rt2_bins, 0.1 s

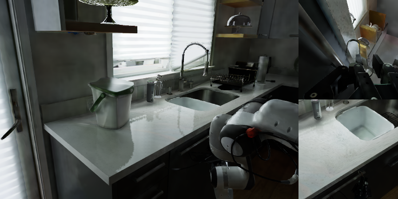R 651 -325 -55, 62 -57 54, -78 -34 53, 24. Camera 52 612 470, 76 -58 -29, -60 -80 2

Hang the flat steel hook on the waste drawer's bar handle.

0 130 128 127 128 128 128 254
